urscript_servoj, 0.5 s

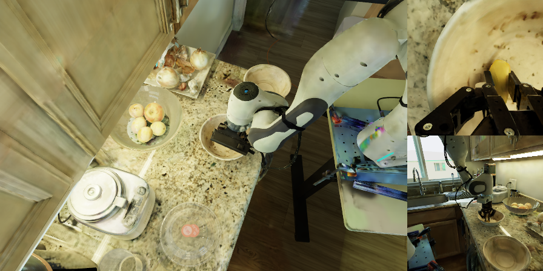R joints 18 31 -14 -127 18 159 101, 540 13 23, 1 0 -100, 92 -38 1, 23. Camera 622 471 961, 3 -45 -89, -100 -8 0
servoj([0.3163, 0.5455, -0.2510, -2.2244, 0.3192, 2.7709, 1.7636])
rq_move(188)

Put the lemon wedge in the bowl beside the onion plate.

servoj([0.3499, 0.3205, -0.3728, -2.3194, 0.2155, 2.6298, 1.6675])
